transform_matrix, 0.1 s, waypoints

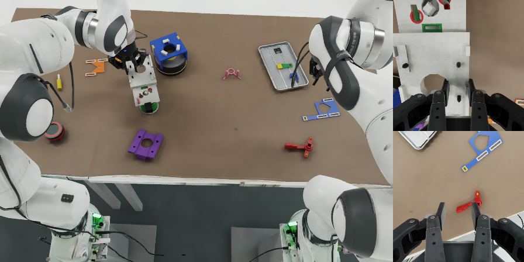R 385 -385 247, 0 0 -100, -45 -89 0, 41. L 520 255 108, -1 -1 -100, -26 97 0, 30. Camera -181 9 1031, 44 0 -90, 3 -100 2
right matrix: 0.891 -0.453 0.002 0.385 -0.453 -0.891 0.003 -0.385 0.001 -0.003 -1.000 0.247; gripper: 0.041
left matrix: -0.965 -0.262 -0.013 0.520 -0.262 0.965 -0.006 0.255 0.014 -0.002 -1.000 0.108; gripper: 0.030

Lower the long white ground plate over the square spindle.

right matrix: 0.891 -0.454 0.002 0.384 -0.454 -0.891 -0.003 -0.386 0.003 0.002 -1.000 0.247; gripper: 0.042
left matrix: -0.960 -0.282 -0.004 0.522 -0.282 0.959 -0.007 0.255 0.006 -0.006 -1.000 0.091; gripper: 0.000
